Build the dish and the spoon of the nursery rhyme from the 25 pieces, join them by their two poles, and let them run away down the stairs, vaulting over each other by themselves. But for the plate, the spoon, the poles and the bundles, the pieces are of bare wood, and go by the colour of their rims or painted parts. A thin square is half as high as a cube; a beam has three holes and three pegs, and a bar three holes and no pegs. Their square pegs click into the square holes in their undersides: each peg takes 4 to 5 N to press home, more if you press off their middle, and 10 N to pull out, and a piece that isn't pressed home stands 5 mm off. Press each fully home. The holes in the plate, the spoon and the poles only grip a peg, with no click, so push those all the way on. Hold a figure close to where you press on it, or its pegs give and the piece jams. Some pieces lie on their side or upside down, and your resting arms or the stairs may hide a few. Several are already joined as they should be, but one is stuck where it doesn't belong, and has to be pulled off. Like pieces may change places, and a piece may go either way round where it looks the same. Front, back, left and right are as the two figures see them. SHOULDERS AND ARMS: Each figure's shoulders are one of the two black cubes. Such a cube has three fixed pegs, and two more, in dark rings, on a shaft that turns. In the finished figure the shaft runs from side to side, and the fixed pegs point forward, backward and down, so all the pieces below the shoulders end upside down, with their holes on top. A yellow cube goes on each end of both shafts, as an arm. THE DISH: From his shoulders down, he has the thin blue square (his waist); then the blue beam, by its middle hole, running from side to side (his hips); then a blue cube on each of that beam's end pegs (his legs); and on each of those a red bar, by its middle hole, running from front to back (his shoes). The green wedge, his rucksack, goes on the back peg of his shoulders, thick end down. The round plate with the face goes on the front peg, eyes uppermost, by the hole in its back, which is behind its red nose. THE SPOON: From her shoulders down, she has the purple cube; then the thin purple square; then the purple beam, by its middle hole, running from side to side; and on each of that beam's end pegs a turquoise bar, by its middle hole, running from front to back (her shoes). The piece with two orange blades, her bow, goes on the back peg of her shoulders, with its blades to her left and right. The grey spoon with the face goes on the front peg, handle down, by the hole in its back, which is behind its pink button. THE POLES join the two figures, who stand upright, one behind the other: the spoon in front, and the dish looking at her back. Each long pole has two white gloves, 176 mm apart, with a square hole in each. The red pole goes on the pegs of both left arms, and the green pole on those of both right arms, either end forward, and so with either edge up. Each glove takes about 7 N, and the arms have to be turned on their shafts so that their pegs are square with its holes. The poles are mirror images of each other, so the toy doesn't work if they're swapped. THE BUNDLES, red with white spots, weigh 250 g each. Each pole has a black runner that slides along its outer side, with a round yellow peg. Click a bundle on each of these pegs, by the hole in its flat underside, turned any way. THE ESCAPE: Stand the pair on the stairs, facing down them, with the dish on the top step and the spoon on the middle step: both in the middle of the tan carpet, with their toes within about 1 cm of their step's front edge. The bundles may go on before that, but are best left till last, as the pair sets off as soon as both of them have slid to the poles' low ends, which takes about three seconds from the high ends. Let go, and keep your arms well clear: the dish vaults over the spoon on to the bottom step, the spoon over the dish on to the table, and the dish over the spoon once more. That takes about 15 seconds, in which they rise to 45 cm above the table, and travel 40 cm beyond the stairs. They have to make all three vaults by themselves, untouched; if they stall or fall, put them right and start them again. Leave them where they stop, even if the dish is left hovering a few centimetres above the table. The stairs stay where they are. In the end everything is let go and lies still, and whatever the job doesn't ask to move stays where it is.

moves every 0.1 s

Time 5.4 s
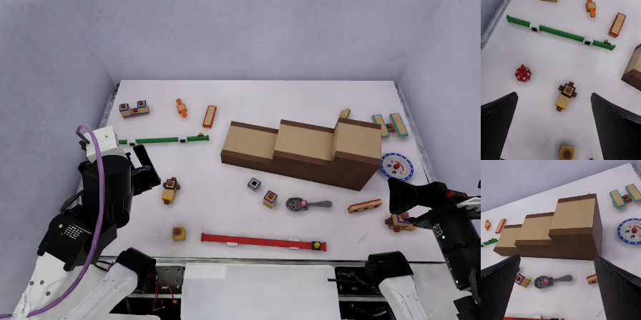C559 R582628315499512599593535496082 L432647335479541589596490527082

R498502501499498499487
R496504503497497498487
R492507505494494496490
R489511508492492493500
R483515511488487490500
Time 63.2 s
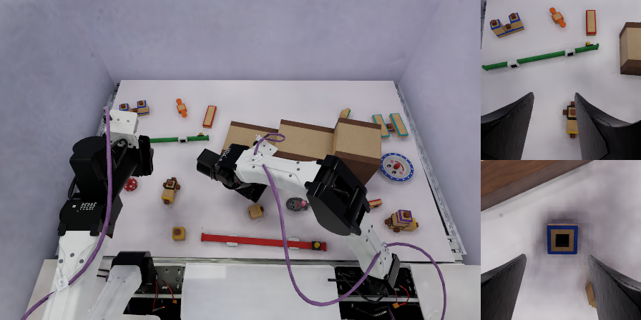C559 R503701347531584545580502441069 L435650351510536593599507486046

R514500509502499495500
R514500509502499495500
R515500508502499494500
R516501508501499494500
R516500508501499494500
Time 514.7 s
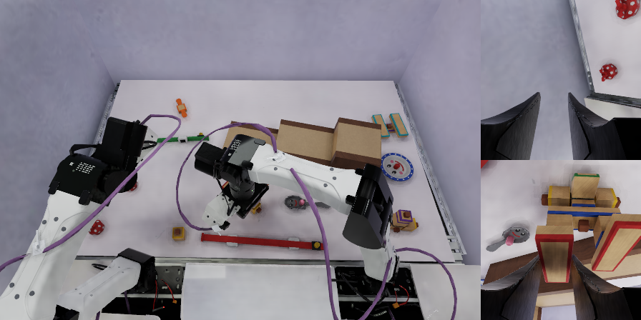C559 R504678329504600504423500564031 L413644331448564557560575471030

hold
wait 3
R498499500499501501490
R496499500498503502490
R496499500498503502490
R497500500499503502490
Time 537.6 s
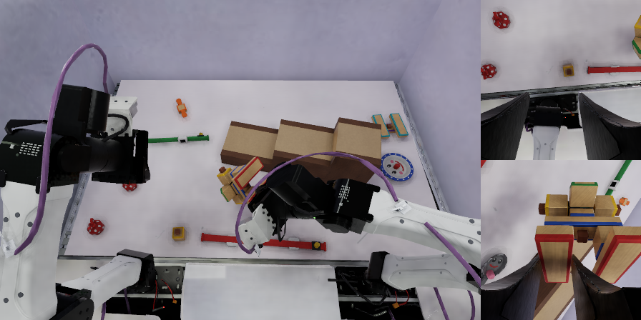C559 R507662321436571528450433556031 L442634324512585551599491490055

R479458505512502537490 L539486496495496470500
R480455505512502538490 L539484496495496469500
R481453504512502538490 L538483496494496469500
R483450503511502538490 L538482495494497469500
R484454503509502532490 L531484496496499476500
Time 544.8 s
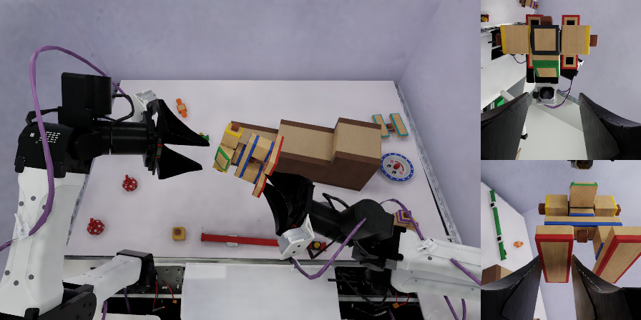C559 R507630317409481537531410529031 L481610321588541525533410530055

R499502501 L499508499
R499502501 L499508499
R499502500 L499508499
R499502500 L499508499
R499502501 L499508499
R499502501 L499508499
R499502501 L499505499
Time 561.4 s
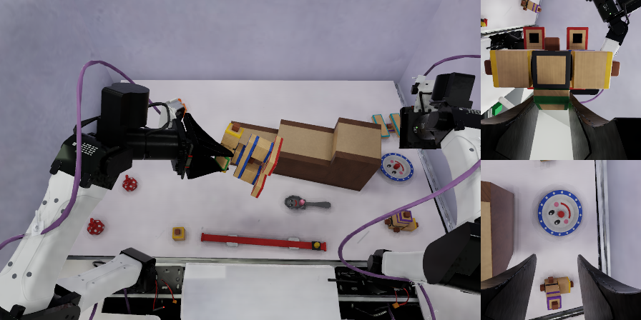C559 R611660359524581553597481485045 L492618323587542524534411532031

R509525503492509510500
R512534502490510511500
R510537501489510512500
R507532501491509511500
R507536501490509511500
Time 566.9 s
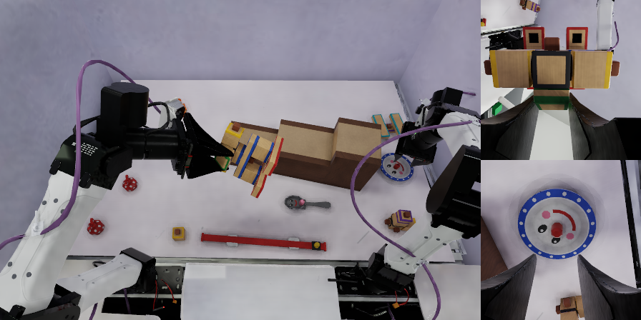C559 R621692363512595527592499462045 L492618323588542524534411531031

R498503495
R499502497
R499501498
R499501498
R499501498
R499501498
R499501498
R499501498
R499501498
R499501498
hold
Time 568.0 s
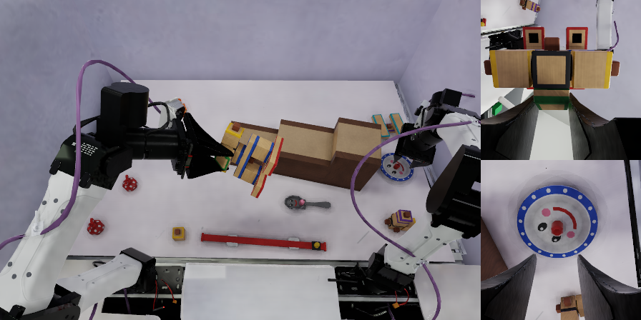C559 R620692362511596526592500462045 L492618323588542524534411531031

hold
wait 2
R500505501501500500492
R501509502501500500492
R502515504501500500494
R504516510
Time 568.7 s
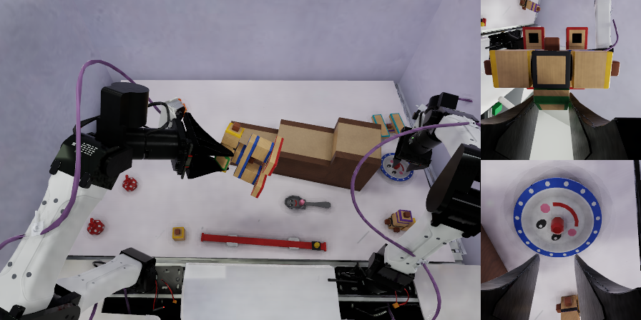C559 R620696360510597523592500462038 L492618323588542524534411531031

R505511512504500499500
R505510513504500499500
R505507513505500498500
R505507513505500498500
R505507511504500498500
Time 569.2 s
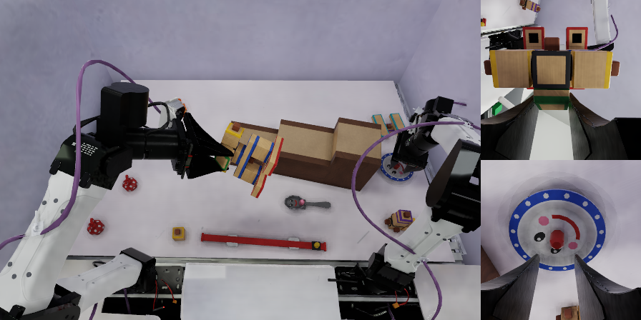C559 R620700362509597524592500461038 L492618323588542524534411531031

R505506511504500498500
R505506511504500498500
R504505510504500498500
R504505510503500498500
R504504510503500499500
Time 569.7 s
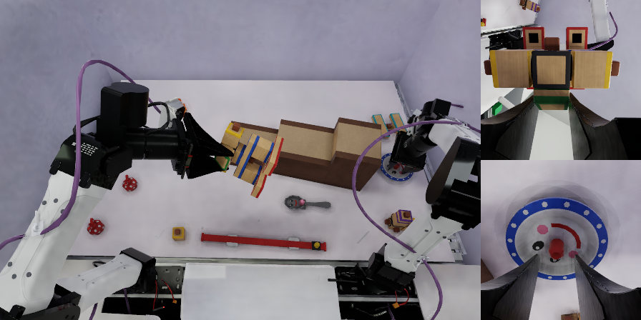C559 R620703362510597524592500461038 L492618323588542524534411531031

R504502510503500498500
R504500509504500498500
R504499509504500498500
R504499509504500498500
R504499509504500498500
R504499509504500498500
R504499509504500498500
R504499509504500498500
R504499509503500498500
R503500508503500498500
R503499508503500499500
R503500508503500499500
R503500508503500499500
R503499508503500498500
R503499508503500499500
R503500507503500499500
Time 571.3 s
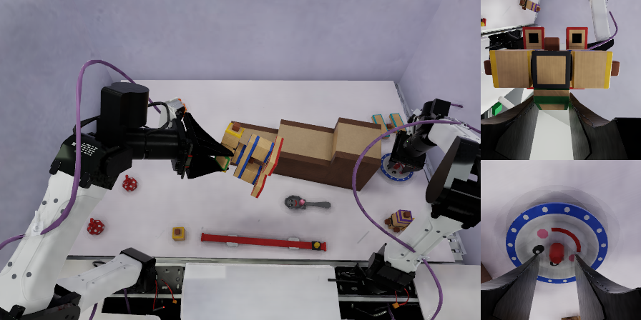C559 R621703364510596525592500461038 L492618323588542524534411531031

R503500506
R501500503
hold
hold
hold
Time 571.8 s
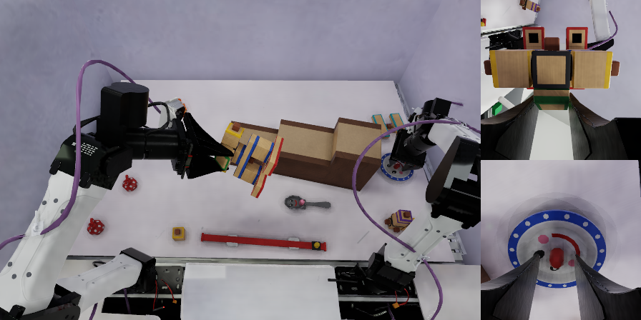C559 R622703365511595528592500461038 L492618323588542524534411531031

R500500498
R500500498
R500500498
R499500498
R499500498
R499500498
R500500498499500500461
R500500498499500500461
R498500498499499501474
R498501498499499500486
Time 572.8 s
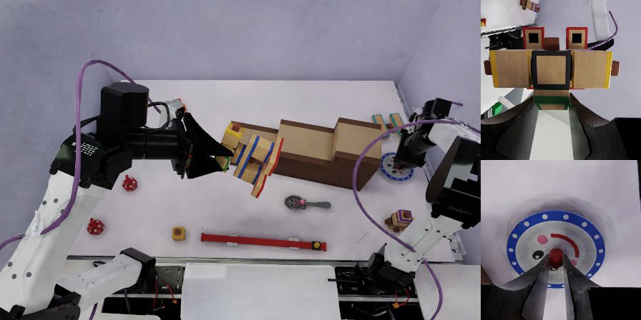C559 R622703365511595528592500461014 L492618323588542524534411531031

R499501498499499500486
R499500498499499500486
R499500498
R499501498
R499501498
R499501498
R499500498
R499500498
R499500498
R499500498
R499500498
R499500498
R499500498
R499500498
R499501498
R499497498 L499502501502501501490
R499494498 L499503501504502502490
R499485499 L498506503507505504490
R499476499 L498509504510507505490
R499462498501501501490 L497512505512509507490
R500448502505501501490 L496513503513510507490
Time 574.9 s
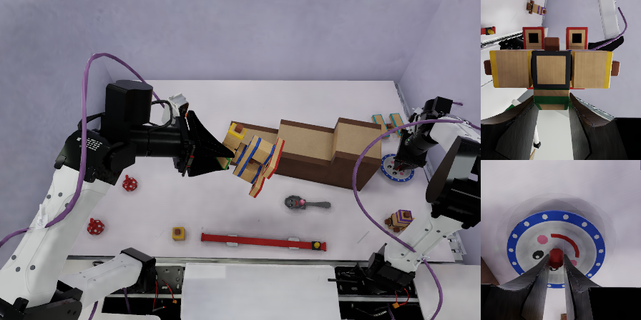C559 R621701363509597524592501462014 L492620324587543523539410520031

R500441503507501501490 L495512502513511507490
R498434501509501502490 L494512503513511507490
R497433498510501503490 L493513504513511507490
R495437495509501503490 L493513504512511507490
R491439492509501504490 L492514504513511507490
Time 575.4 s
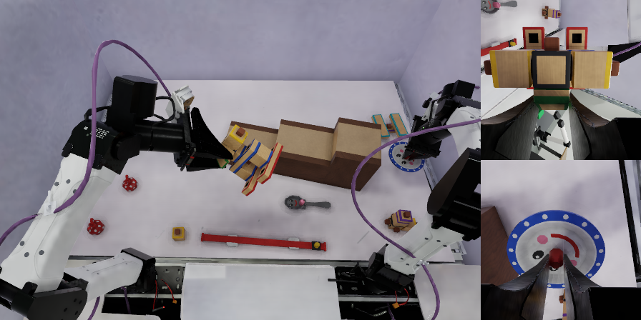C559 R620683363507595530592505461014 L491625327586546520547412500031

R488439491509501505490 L492514505513512507490
R487442491509501505490 L492514505513512507490
R484441490510501506490 L491515507512512507490
R481441490510502507490 L491517508512512507490
R479444490510501508490 L490516507512512506490
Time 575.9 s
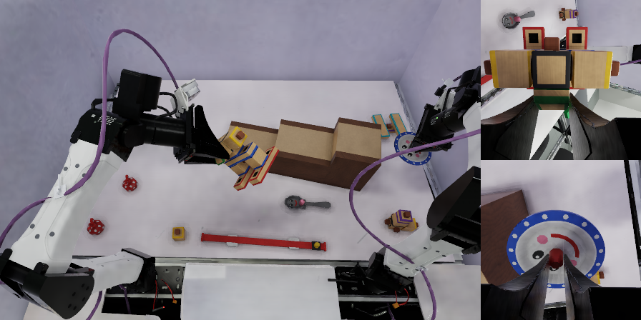C559 R616667360502593537592513463014 L489630332584550518553418479031

R474445491510501510490 L489518508512512506490
R470447492509500512490 L489518509512512507490
R468450493509500513490 L489517509512512506490
R462453497508499516490 L488518511512512507490
R457456500508499518490 L486520513512512507490
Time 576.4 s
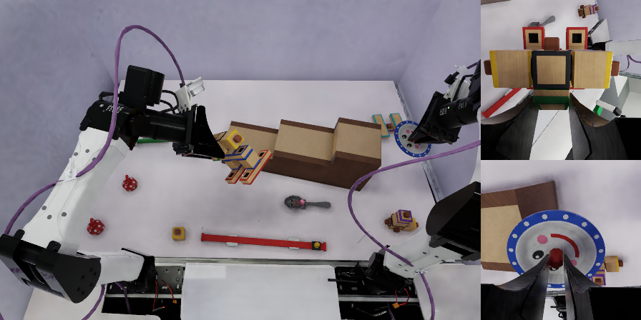C559 R608653359490589544589527464014 L486637337582554517556428460031

R456461502507498517490 L487518511511512507490
R452465507506497519490 L485520513512512507490
R450469510504497521490 L484521513512513508490
R457473510503497519490 L484518511511511507490
R455478514501497520490 L483519512511512507490
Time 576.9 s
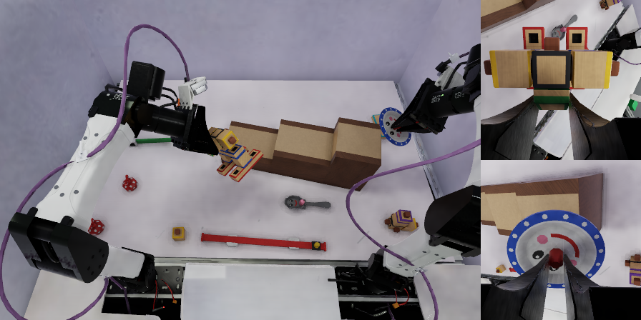C559 R593645362472584547583545469015 L482644345580558516555440441031

R453481515499497521490 L481520513512512508490
R458482514499498519490 L483517511510511507490
R455481515499498520490 L481518512510511507490
R454481516498498520490 L480518512511512508490
R458481514498498518490 L481516509510510507490
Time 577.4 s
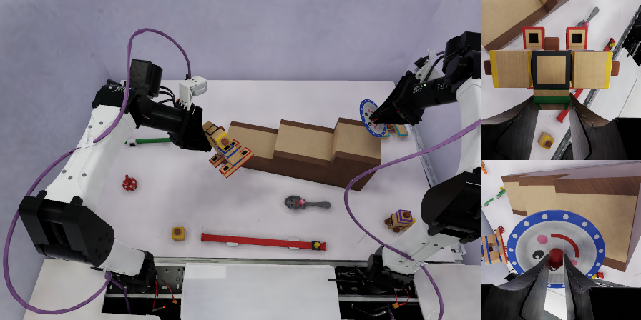C559 R579643368454578542574560469015 L477649352578560516550455426031

R454483516497498519490 L480516510510511508490
R453484515495498520490 L479516510511512508490
R457483514496499518490 L480515509509511508490
R454483516496498518490 L479516510509511508490
R455484515496498517490 L479515508509510508490
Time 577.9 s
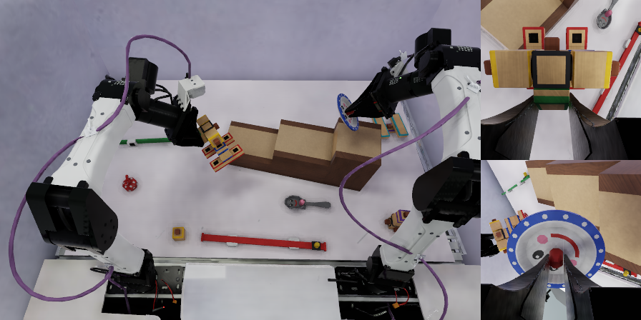C559 R565644373440573533563568463014 L472654359577562516542472414031

R457483515496499517490 L480513507508510508490
R468483512499499513490 L484510503505507506490
R472483510499500512490 L488509500502506505490
R476482509500500510490 L490508497500504504490
R475483508500499510490 L491507496499503504490
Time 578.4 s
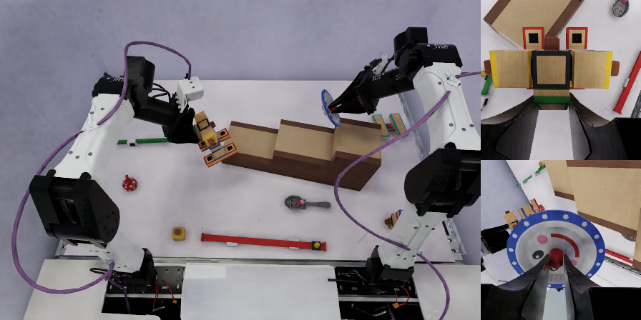C559 R555644376432568527555572458014 L469656363575564517535484408031

R476485508500498509490 L490507496498502504490
R479486507501499509490 L491506496498502503490
R482485506501499508490 L491506495497501503490
R483484505502499508490 L491507494496501503490
R483485504501499507490 L492507494496501503490
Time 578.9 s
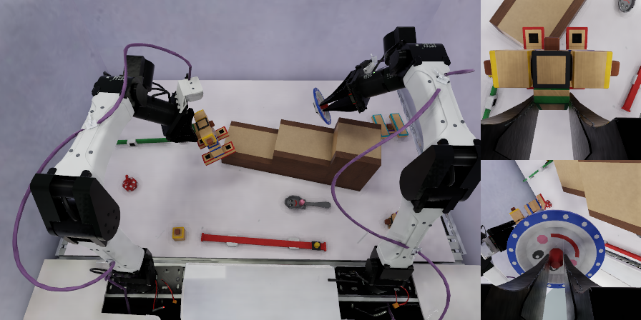C559 R550644377428566524552573455015 L468656365575564517532488406031

R483486505501498507490 L492506494496501502490
R485486505502499507490 L492506493495500502490
R488485505503499506490 L493506492495500502490
R491485503504499505490 L493505492495499502490
R492486502504499505490 L494505491494499502490
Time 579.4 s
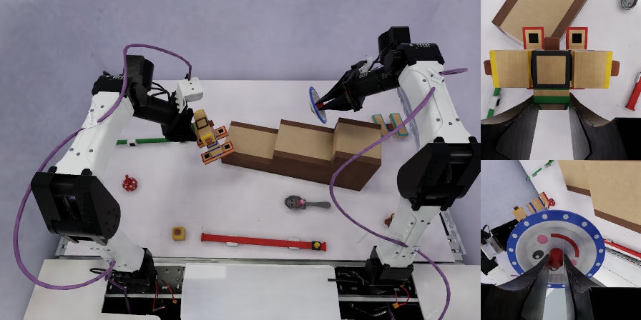C559 R548644378427564523550573454015 L467656365574564517531490406031

R493486502504498505490 L494505491494499502490
R493486502504498505490 L494505491494499501490
R493486501504498504490 L494505491494499501490
R493486501504499504490 L494505491494499501490
R493487501504499504490 L495505491494499501490
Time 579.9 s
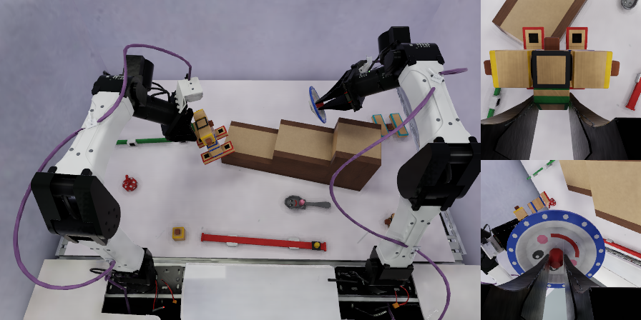C559 R548644379427564523550574454015 L467656365574565517531490406031

R493487501504499504490 L495505491494499501490
R493487501504499504490 L495505492494499501490
R493487501503498504490 L496505492495500501490
R493487500503498504490 L496504493495500501490
R493487500503498504490 L496504493496499501490
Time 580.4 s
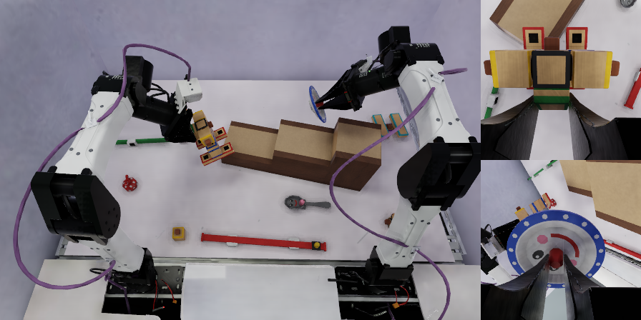C559 R548644379427564524549574454015 L467657365574565517531489406031

R493487500503498504490 L497503493496499501490
R493487500503498504490 L497504494496499501490
R493487500503498504490 L497504494496499501490
R493487500503498504490 L497504493496499501490
R493487500503498504490 L496503494496499501490
R494488500503499503490 L496503494496499501490
R496491500502499503490 L497503494496499501490
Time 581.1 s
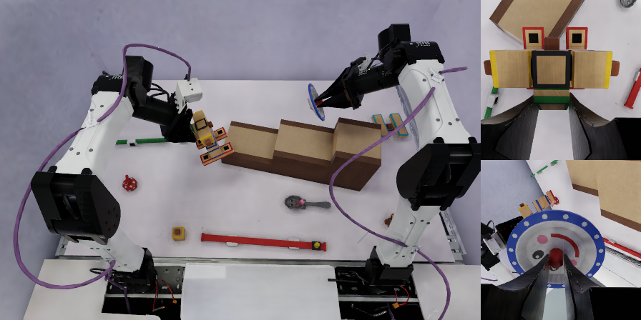C559 R546642379425562524549576456015 L467657365574565517531488406031

R498495500 L497503494496499501490
R500496501 L496503493496499501490
R500497501 L497503494496499501490
R500497501 L497503494496499501490
R500497501 L497503494496499501490
R500497501 L497503493496499501490
R500497501 L496503494496499501490
R501497501 L497503494496499501490
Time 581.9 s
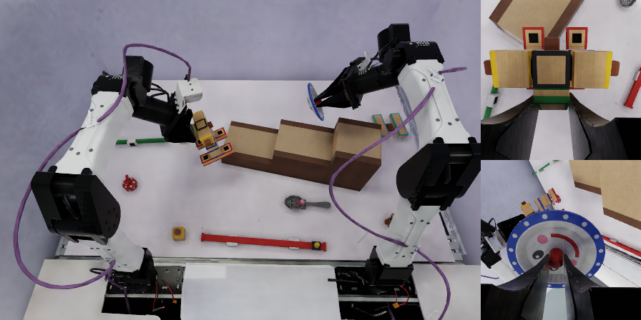C559 R546641379424561523548576456015 L466657364574565516531488406031

R501497501 L497503494496499501490
R500497501 L497503494496499501490
R500498501 L497503495496499501490
R501498501 L497503495497499501490
R501498501 L497503495497499501490
R501498501 L498502495497499501490
R501498501 L498502495497499500490
R501498501 L498502495497499500490
R501498501 L498502495497500500490
R501498501 L498502495497500500490
R500498501 L498502495497500500490
R501498501 L498502495497499500490
R486500502497499503490 L500502497497500501490
R471502504493498506490 L502502500498501501490
R463503505490498508490 L503502501
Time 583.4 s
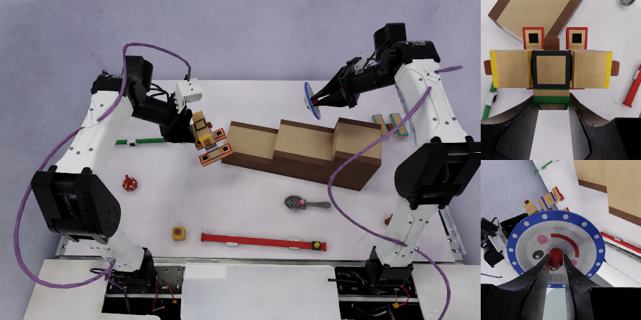C559 R542641379422559521546576455015 L466657365574566516532488406031

R456507504487497509490 L503502500
R456508503486498509490 L502502498
R460505503487499509490 L501501498
R459504502487499508490 L502501497
R457504500486498508490 L502501498
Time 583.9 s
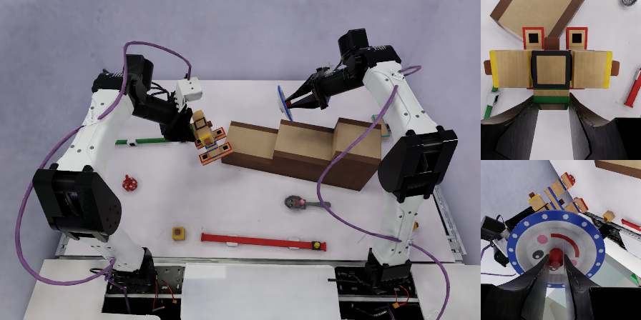C559 R525644380416553508541573445015 L466657365573566516532488406031

R459506500486498507490 L502502497
R457508497485498507490 L502502497
R457508495485498506490 L502502497
R459507495486498506490 L502502497
R459508493486498505490 L502502497
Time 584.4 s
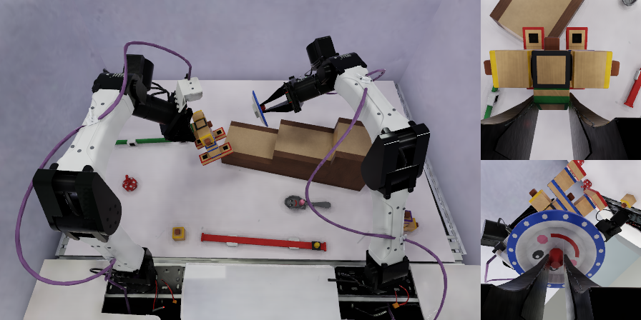C559 R508648378412547496538565435014 L466657365573566516532488406031

R461510492487498504490 L501502497
R464509492489499503490 L501501498
R473507494491499502490
R478508495493500501490
R483511497493501500490
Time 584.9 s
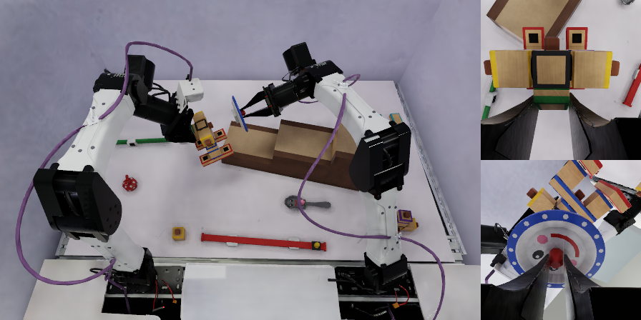C559 R495649375410543489538561430015 L466657365573567515531487406031

R485511497495501500490
R486512496496501500490
R488512496496501499490
R492510497497501499490
R493507498
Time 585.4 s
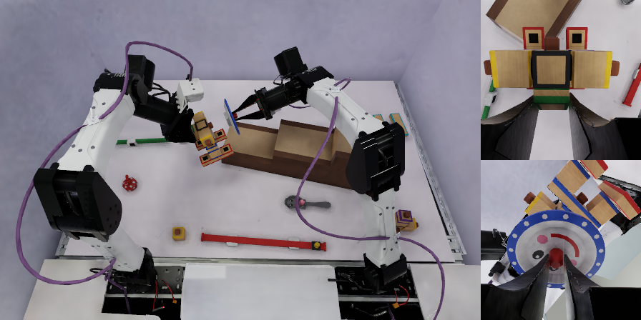C559 R490650374410542487537559428015 L466657365573567515531487406031

R494508498
R493509497
R493509497
R495508498
R498507499
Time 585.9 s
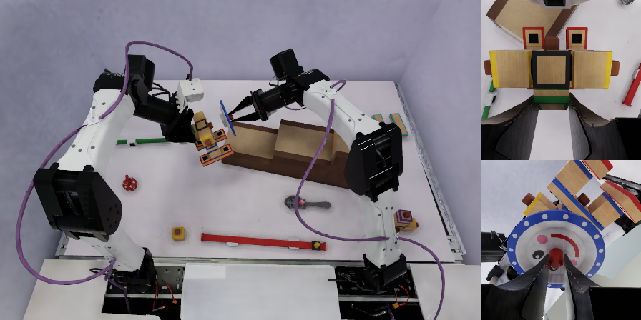C559 R488651373410541486537558428015 L466657365573567515531487406031

R500508501
R501508501
R501508501
R501508501
R501508501
R501508501
R501508501
R501508501
R501507501
R501505501
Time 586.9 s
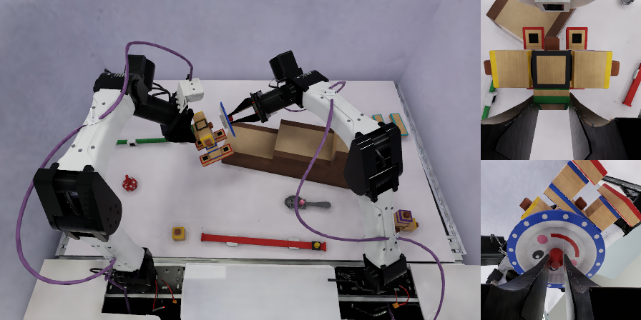C559 R488652373410542486537557427015 L466657365573567515531487406031

hold
hold
R501498500
R501498499
R501498499
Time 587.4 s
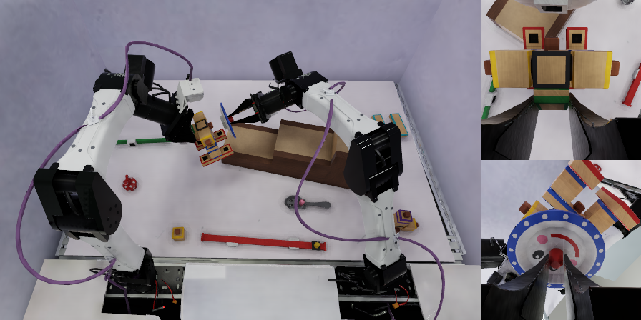C559 R488654373410542487537556426015 L466657365573567515531487406031

R501497499
R500496500
R500495499
R500495499
R500495499
R500495499
R501495499
R501495499
R500495499
R501495499
R501495499
R501495499
R500495499
R501495499
R500495499
R501496499
R500495499
R501495499
R501495499
R500496499
R500495499
R501495499
R501495499
R501495499
R501495499
R501495499
R500495499
R500496499
R500496499
R501496499
R500496499
R500496499
R500496499
R499495499
R498494498501499501490
R496493498501498502490
R493491497502498502490
R491490496502497503490
R490489497502497503490
